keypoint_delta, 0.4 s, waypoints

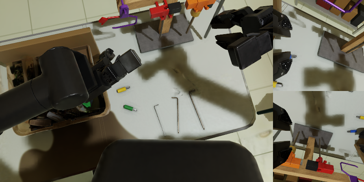R 229 526 298, -35 84 42, -44 -54 72, 23. L -71 694 277, 16 78 60, 57 43 -70, 33. Camera 780, 0 97 23, 100 0 0

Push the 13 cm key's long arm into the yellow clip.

R447574449521512469497529442 L495514491509518449512530468
